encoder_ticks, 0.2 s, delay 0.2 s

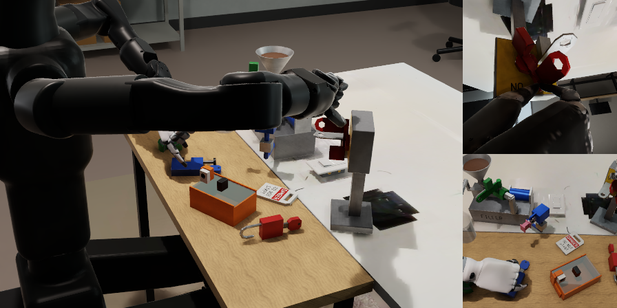R joints -90 -58 97 10 -60 -10 -17, 574 -213 230, 71 -3 -70, 17 98 13, 0, tips 14 96 166, 13 117 184, 6 91 124, -9 97 116, -31 110 118. L joints -71 55 -100 -18 80 -9 17, 344 112 49, 46 -18 -87, -37 -93 0, 89, tips -15 72 164, -15 175 167, -3 111 116, 11 112 111, 34 113 109. Camera -107 -1126 768, 37 79 -48, 91 -42 0
1019,1384,3152,2165,1369,1934,1858,0,14,96,166,13,117,184,6,91,124,-9,97,116,-31,110,118,1240,2676,912,1842,2959,1944,2238,89,-15,72,164,-15,175,167,-3,111,116,11,112,111,34,113,109

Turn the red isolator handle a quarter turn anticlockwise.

1034,1431,3156,2193,1373,1946,1872,0,14,96,166,13,117,184,6,91,124,-9,97,116,-31,110,118,1240,2676,912,1842,2959,1944,2238,87,-15,72,164,-15,175,167,-3,111,116,11,112,111,34,113,109
